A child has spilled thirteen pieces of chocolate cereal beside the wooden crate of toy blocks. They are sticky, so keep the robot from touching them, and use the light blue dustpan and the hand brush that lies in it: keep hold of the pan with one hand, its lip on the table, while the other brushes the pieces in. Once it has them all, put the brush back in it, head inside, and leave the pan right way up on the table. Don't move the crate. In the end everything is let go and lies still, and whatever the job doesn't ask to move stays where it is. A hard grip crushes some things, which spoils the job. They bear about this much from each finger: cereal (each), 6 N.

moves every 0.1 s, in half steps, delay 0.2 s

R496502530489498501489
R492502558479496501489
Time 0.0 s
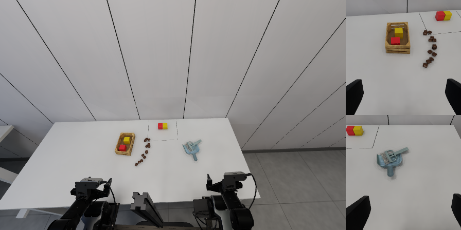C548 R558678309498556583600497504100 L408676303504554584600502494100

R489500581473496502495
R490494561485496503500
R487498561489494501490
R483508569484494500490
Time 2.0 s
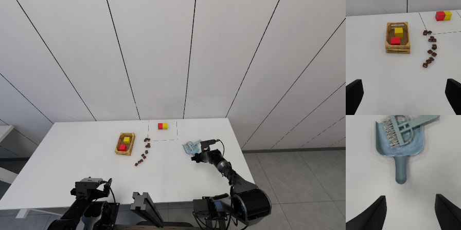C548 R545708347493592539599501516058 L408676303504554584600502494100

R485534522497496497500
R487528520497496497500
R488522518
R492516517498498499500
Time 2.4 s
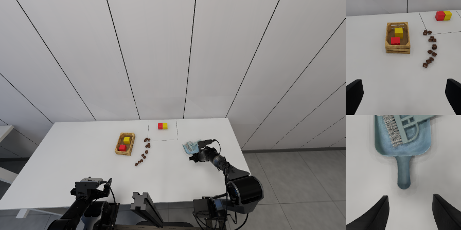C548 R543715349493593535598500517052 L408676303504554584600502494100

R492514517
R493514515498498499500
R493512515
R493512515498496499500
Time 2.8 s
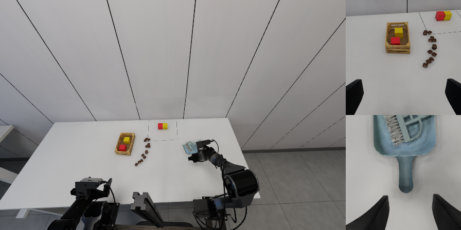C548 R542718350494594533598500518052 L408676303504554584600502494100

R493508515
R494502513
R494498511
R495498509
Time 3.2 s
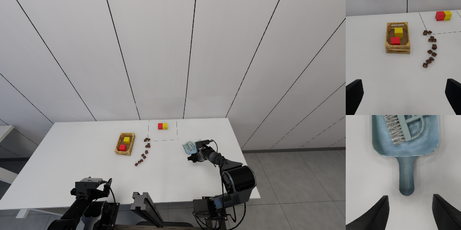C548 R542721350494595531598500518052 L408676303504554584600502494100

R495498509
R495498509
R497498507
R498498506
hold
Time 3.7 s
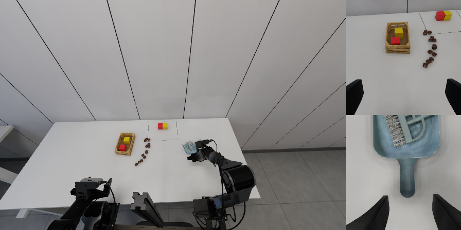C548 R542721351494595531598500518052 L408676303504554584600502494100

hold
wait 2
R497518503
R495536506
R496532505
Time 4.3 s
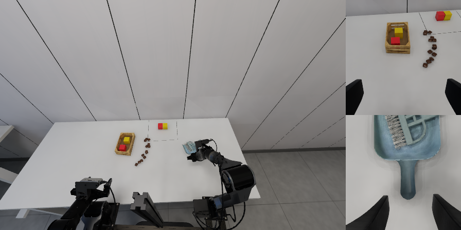C548 R541721352494595532598500519052 L408676303504554584600502494100

R499534502
R501536498
R501538496
R501534496
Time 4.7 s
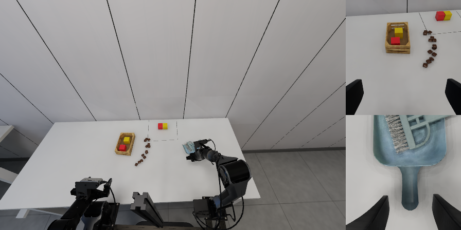C548 R540725354493594533598500520052 L408676303504554584600502494100

R501528496
R502524494
R502524494
R503520493
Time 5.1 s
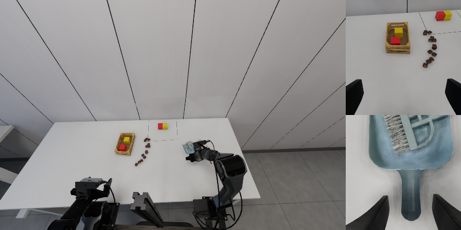C548 R540730356493594533598500520052 L408676303504554584600502494100

R503518493
R503518493
R505514491497502500485
R503510490497502500485
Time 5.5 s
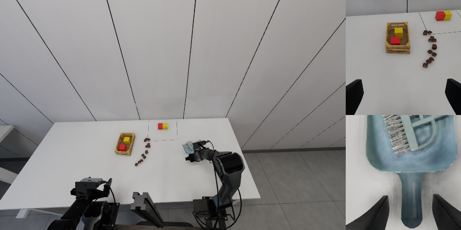C548 R540732356493594533598500520052 L408676303504554584600502494100

R503508490497502500492
R504508488
R504508488
R504506488
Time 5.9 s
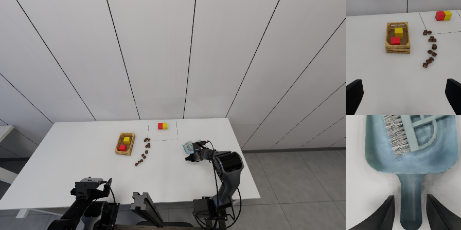C548 R539733356493594533598500520037 L408676303504554584600502494100

R505506491497502500463
R503504493498502499463
R502502494498502499467
R502502494498502499467
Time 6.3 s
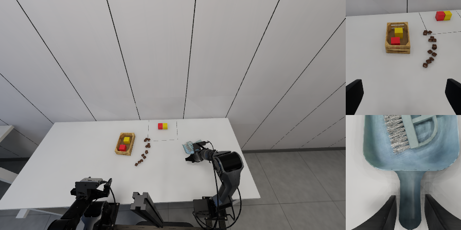C548 R540733356493594532598500520033 L408676303504554584600502494100

R502502494498500499467
R501502496
R501502496
R501502496
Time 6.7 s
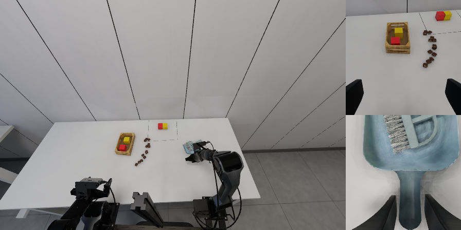C548 R540734356494594533598500519033 L408676303504554584600502494100

R501502496
R503502497
R503502497
hold
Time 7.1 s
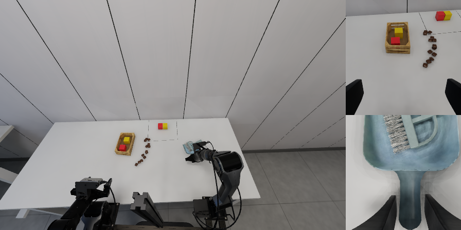C548 R540734356494594533598500519033 L408676303504554584600502494100

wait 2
R500486490503494500490 L505496509492500491500
R501470483507486501490 L513492518485498483500
R499466479509476502490 L519490528479498475494
R493464487512470504490 L523486532478496472494
R491470492512464504490 L527484537480496471493
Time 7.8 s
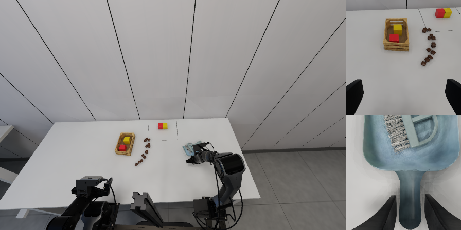C548 R540732350492595531596499527033 L409676305506560580600496495097

R491476492510460503490 L528486538480494471500
R491480492510456503490 L530488539478494472495
R489482494510454503490 L532490541476494473500
R487484497510454503490 L533492542476492473495
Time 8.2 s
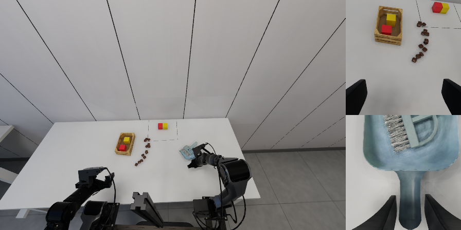C548 R539730346484594529589501545033 L412676309512568572599483499090

R486484502510454500490 L535494543477492474500
R485486503510454500490 L536498544476490476495
R483486505509454502490 L538502546475490477500
R478486508509454502490 L536506547473488479495
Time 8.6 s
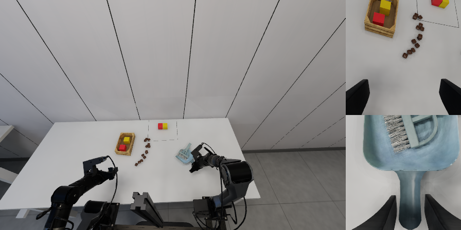C548 R537730342475594525574502568033 L416676315519576562595471507084

R474486513507454501490 L536508547474488482500
R471486517507454501490 L542512547473486483494
R468488521507454501490 L545516546473486483500
R464488520507452501490 L546522545474484484495
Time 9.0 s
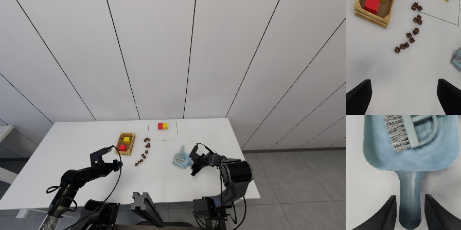C548 R534730339468593518554502584033 L422678321523583550592464518078

R459490519507450501490 L545526543473484486500
R455490521507450501490 L549528542472484487495
R453490521507450501490 L551532541472484487500
R447488521507450501490 L554536538470482489495
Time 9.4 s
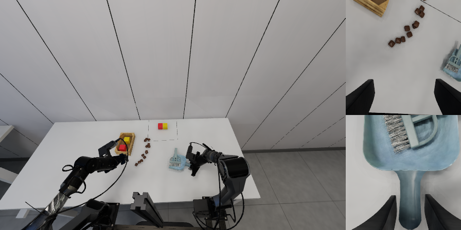C548 R528730339464593509530502595033 L428683327525589538587462531071

R443490521507450501490 L555542537472482490500
R438490520507452501490 L555546534471480492494
R435490520506452502490 L555548531472480493500
R431490519506452502490 L556554527471480495495
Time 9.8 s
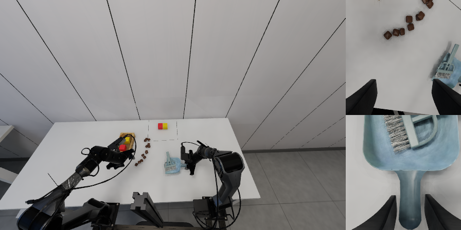C548 R519730340463593497498502600033 L436691333526594522582467548064

R427490518506452502490 L557558525471480497500
R427490518506454502490 L553558520473480499495
R432490517506460502490 L549552516477482500500
R441490516506466502490 L541544513480486499500
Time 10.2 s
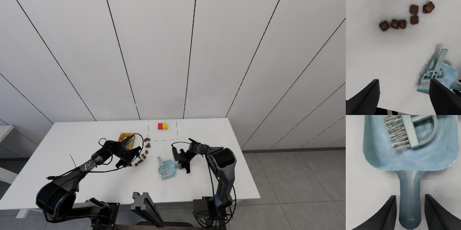C548 R510730340464593489475502597033 L443699336524596510577475559059

R460490514506480502490 L529526508488490498500
R465488515506484502490 L525522507491492498500
R466488517506484502490 L523522506493492499500
R463488517505484504490 L525524504490492500500
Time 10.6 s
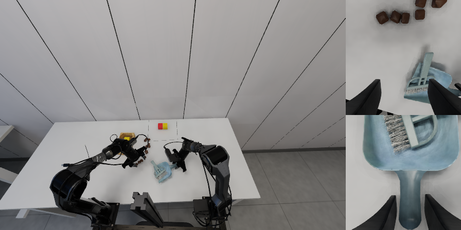C548 R503730340467593483459502591033 L447706338523597502572482566056

R466490517505486504490 L523520503493492499500
R470490515505488504490 L520518503493494499500
R470490515506488502490 L519516505493494499500
R472488516506488502490 L519518505493494499500
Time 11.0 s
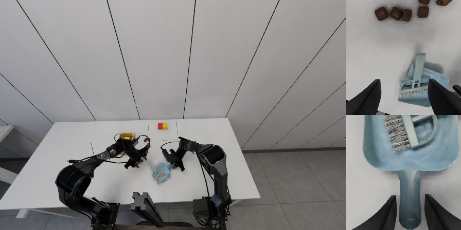C548 R499730340468593480452502588033 L449710338522598499570485569056

R470488515506490502490 L520518503493494499500
R476488517505494504490 L517512501496496499500
R482488516505496504490 L514506501
R486488517505498504490 L512502502
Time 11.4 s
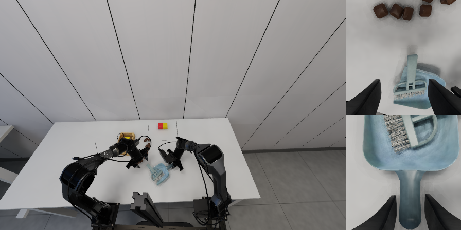C548 R496730340470593478447502584033 L451712338521598496569488571056

R486488517505498504490 L510502503
R486488517505500504490 L510502503
R486488517505500504490 L509502502
R490492512 L504502501
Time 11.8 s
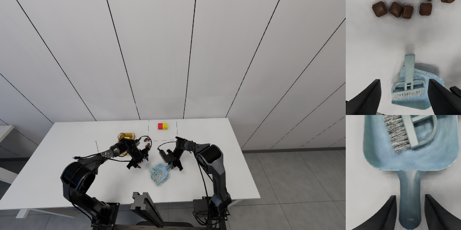C548 R496730340470593478446503584033 L452712338522598496569488572056

R494494508
R497498503
hold
hold
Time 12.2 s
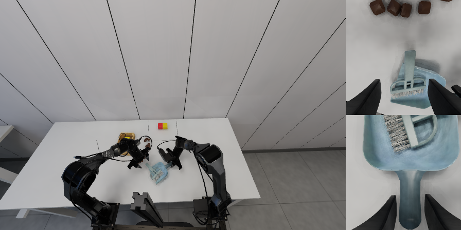C548 R494729341469593479446500584033 L452713338522597496568488572056

hold
L503516505488500490500
L504530511477502481500
L503540512467504474500
L502542510464506471500
L506542502463506476500
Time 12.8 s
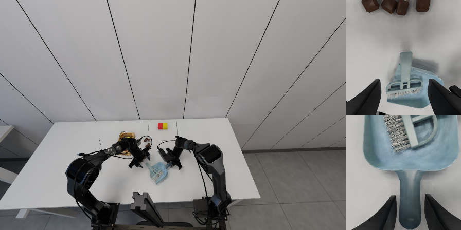C548 R494729342469593479446500584033 L454716340528595489567488574056

L507538498467504481500
L505526494476504488500
L505520491479502494500
L505516491483502496500
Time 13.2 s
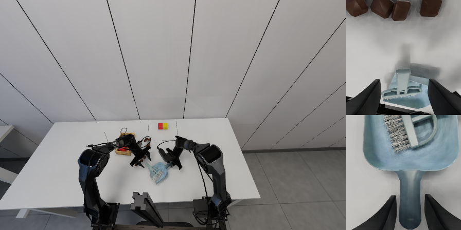C548 R494729342469593479446500584033 L455724342539588473566494575056

L503514490484502497500
L503512490486502499500
L503512490487502500500
L500506490489500501500
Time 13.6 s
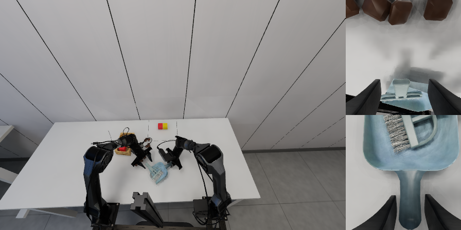C548 R494729342469593479446500584033 L456727342540585466566499575056

L500506487488500498483
L501508486488500498483
L500504487488500498492
L499500489491502498484
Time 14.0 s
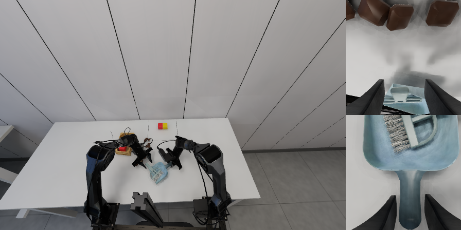C548 R494729342469593479446500584033 L457730342540584463566502575044

L498496490493502499484
L498494490496502499492
L498494490
L498494490
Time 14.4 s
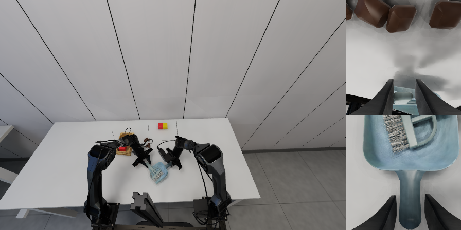C548 R494729342469593479446500584033 L457731342541583461566503575024

L498496490
L498496493497500500476
L498498496498500499476
L497498497498500499482
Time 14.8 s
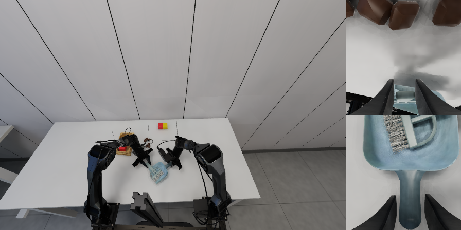C548 R494729342469593479446500584033 L457730341540582460566504575021

L497498497500500500482
L500500497500500500482
hold
hold
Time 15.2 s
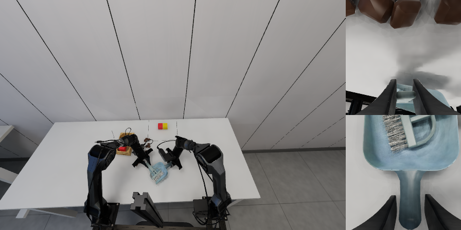C548 R494729342468593479446500584033 L457730341541582459566505575018

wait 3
L494480501509504502490
L490462497516508503490
L469452506525514510490
L451454517531518519490
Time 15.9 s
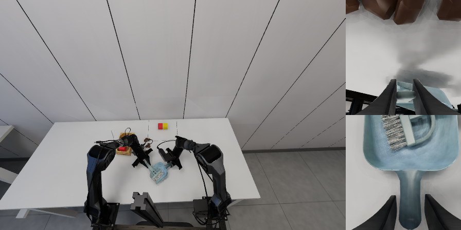C548 R494729342468593479446500584033 L457728340541582460567503575018

L442456528534520528490
L442458533535520530490
L446458541536518529490
L450454552537518527490
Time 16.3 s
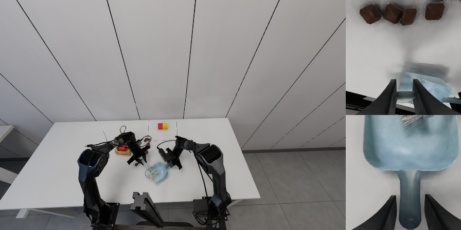C548 R494729342468593479446500584033 L449720342530591471573498568018

L456454565540518527490
L461454571541520525490
L467456579542520524490
L471458587544520522490
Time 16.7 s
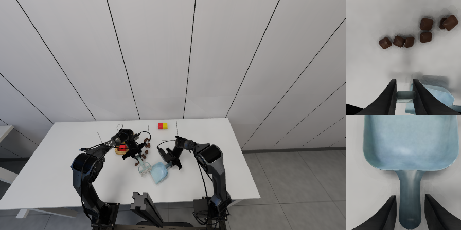C548 R494729342468593479446500584033 L441713349514598486580497560018

R505500529501508498490 L481462590543518519490
R511500560501516498490 L487466590542516518490
R513498570501520498490 L493470579534514515490
R520498580503522497490 L499472581533514513490
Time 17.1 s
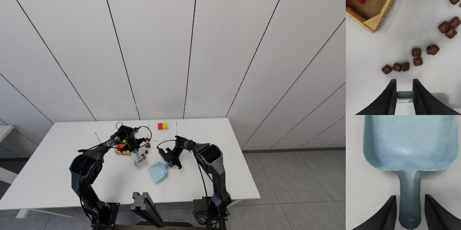C548 R494729343468593480447500585033 L436708360502600504586497550018

R522498582501524496490 L502476587534516515490
R519498572501522496490 L505482581531514512490
R520498575500522497490 L510486587533516513490
R519500579500524497490 L515484594534516512490
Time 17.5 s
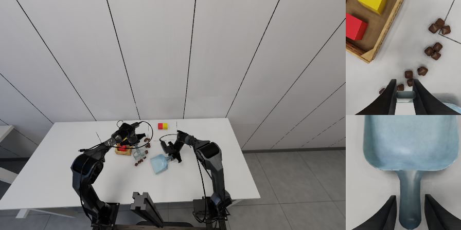C548 R496729356467593485457499590033 L434704370495598520590496543018

R516500572500522497490 L515486587532516511490
R517500575499524494490 L520486590534516512490
R517498581499524494490 L525486597534518512490
R516498572501522496490 L526488590532516511490
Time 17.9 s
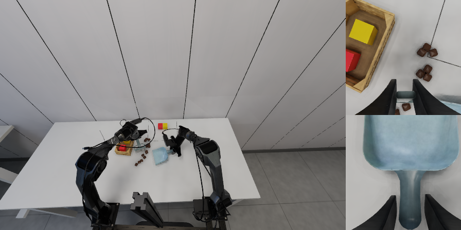C548 R498730368466593490469499595033 L435703382491594534594496535018

R506500551502516491490 L530488591532516511490
R495502532502512488490 L534490589534516509490
R491502521501508486490 L536490586531518509490
R491500511500506490490 L530488562523514506490
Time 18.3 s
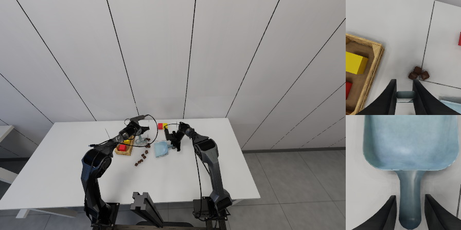C548 R499730379468594494480499598033 L437703394488587548596498528018

R495502506501502493490 L529488554520512503490
L527490550519510502490
R500502503 L530490549519510502490
L529492544517510504490
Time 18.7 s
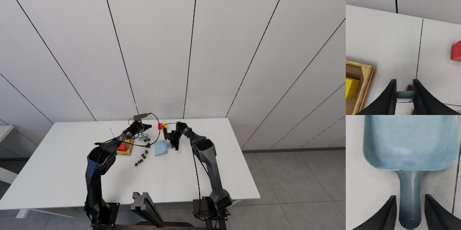C548 R498732381472596495483500598033 L440703403488581558598499521018

L527490540516510503490
R500502503501500496490 L525490536514510501490
L525488533514508501490
L523488532514508501490
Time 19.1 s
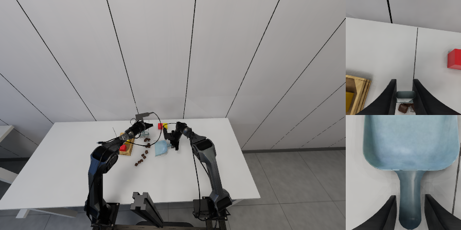C548 R498732381472596495483500598033 L441704407488578561598500519018

R502504501 L525490533514508501490
R502504501 L523490529513508500490
R502504501 L521490522510506500490
R502504501 L519488518508506499490
